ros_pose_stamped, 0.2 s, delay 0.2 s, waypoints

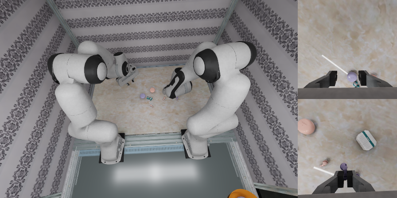R 378 -195 79, 6 4 -100, 35 -94 -2, 5. L 469 164 128, -16 -14 -98, 66 -76 0, 42. Camera -191 -2 981, 49 1 -87, -5 -100 -5
right_pose: {position: {x: 0.3776, y: -0.1953, z: 0.0786}, orientation: {x: -0.983, y: -0.178, z: -0.033, w: 0.015}}
right_gripper: {position: 0.0055}
left_pose: {position: {x: 0.4692, y: 0.1638, z: 0.1280}, orientation: {x: 0.932, y: 0.348, z: -0.099, w: 0.037}}
left_gripper: {position: 0.0422}

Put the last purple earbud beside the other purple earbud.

right_pose: {position: {x: 0.3582, y: -0.2174, z: 0.0655}, orientation: {x: -0.989, y: -0.145, z: 0.000, w: 0.000}}
right_gripper: {position: 0.0032}
left_pose: {position: {x: 0.4522, y: 0.2160, z: 0.1240}, orientation: {x: 0.939, y: 0.342, z: -0.037, w: 0.014}}
left_gripper: {position: 0.0483}
